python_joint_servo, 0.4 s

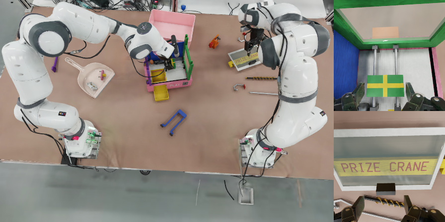R joints 30 42 -33 -91 10 100 -28, 564 -533 101, -45 -21 -87, 41 -91 0, 67. L joints -7 31 -41 -118 27 162 15, 437 11 133, 12 -37 -92, -98 -21 -4, 68. Camera -207 10 1090, 32 1 -95, 5 -100 1
right.servo_j([0.515, 0.736, -0.568, -1.580, 0.180, 1.751, -0.489])
right.gripper.move(0.067)
left.servo_j([-0.121, 0.548, -0.724, -2.067, 0.473, 2.830, 0.267])
left.gripper.move(0.068)

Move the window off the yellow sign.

right.servo_j([0.515, 0.736, -0.568, -1.580, 0.180, 1.751, -0.488])
right.gripper.move(0.066)
left.servo_j([-0.090, 0.507, -0.756, -2.089, 0.447, 2.813, 0.273])
left.gripper.move(0.069)
